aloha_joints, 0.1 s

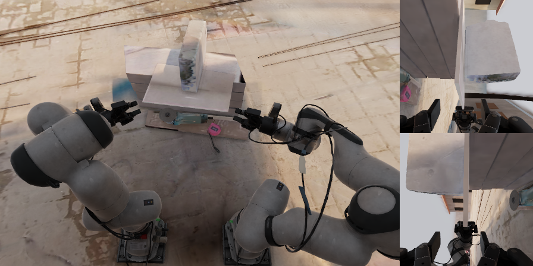R joints 56 -45 -88 -154 56 122 -50, 425 -175 314, 37 93 1, 2 1 -100, 59. L joints 11 6 31 -143 -80 80 58, 454 267 315, 48 -88 1, 0 1 100, 60. Camera -140 -28 1172, 48 1 -88, 2 -100 0
[0.199, 0.100, 0.540, -2.502, -1.392, 1.395, 1.021, 0.68, 0.978, -0.785, -1.536, -2.693, 0.983, 2.129, -0.867, 0.67]

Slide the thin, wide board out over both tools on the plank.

[0.211, 0.113, 0.553, -2.485, -1.361, 1.381, 1.025, 0.67, 0.968, -0.767, -1.540, -2.691, 0.951, 2.101, -0.842, 0.67]
